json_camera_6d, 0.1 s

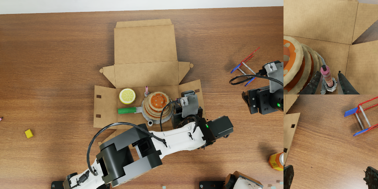R 346 -6 700, -13 -20 97, 96 -25 8, 82. L 131 32 848, -25 -58 77, 96 -23 14, 20. Camera 867, -3 -36 -93
{"right": {"position": [0.346, -0.006, 0.700], "rotation": [-0.229, -0.948, -0.223, 0.965, -0.251, 0.080], "gripper": 0.082}, "left": {"position": [0.131, 0.032, 0.848], "rotation": [-0.095, -0.781, -0.617, 0.964, -0.227, 0.140], "gripper": 0.020}}

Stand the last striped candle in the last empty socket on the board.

{"right": {"position": [0.346, -0.006, 0.700], "rotation": [-0.229, -0.948, -0.223, 0.964, -0.252, 0.079], "gripper": 0.082}, "left": {"position": [0.135, 0.027, 0.814], "rotation": [-0.120, -0.755, -0.644, 0.964, -0.244, 0.106], "gripper": 0.020}}
